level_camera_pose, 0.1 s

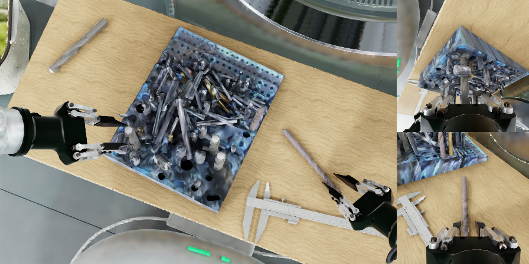R 253 960 114, -44 71 55, 78 0 63, 26. L -123 818 173, 70 71 12, -18 1 98, 31. Camera 1221, 0 98 21, 100 0 0
R563740278456571555578500563026 L469704293570571512482501598031

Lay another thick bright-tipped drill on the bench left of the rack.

R563740278455571555578500563027 L470706293570571512482501598031
